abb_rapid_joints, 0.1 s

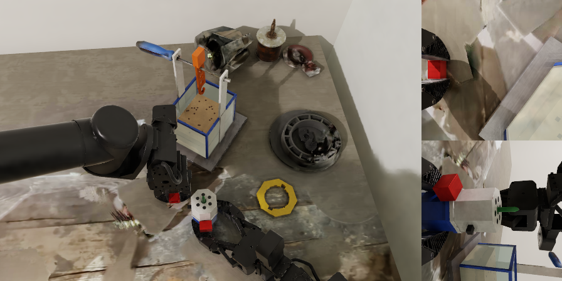R joints -2 -22 44 -97 -12 -2 13, 386 109 33, 53 83 -18, 85 -53 0, 53. L joints 93 134 70 -94 160 23 62, 426 189 17, 1 0 -100, 23 -97 0, 26. Camera 150 59 777, 50 8 -86, 15 -99 0
T_ROB_R: MoveAbsJ [-2.1,-22.5,44.2,-96.7,-12.0,-1.7,13.0], vmax, fine, tool0;
T_ROB_R: g_MoveTo 53.0;
T_ROB_L: MoveAbsJ [93.1,133.9,69.5,-94.2,159.6,22.8,62.3], vmax, fine, tool0;
T_ROB_L: g_MoveTo 25.7;

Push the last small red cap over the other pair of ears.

T_ROB_R: g_MoveTo 11.8;
T_ROB_L: MoveAbsJ [91.4,133.0,70.2,-95.8,161.3,23.0,64.3], vmax, fine, tool0;
T_ROB_L: g_MoveTo 0.0;
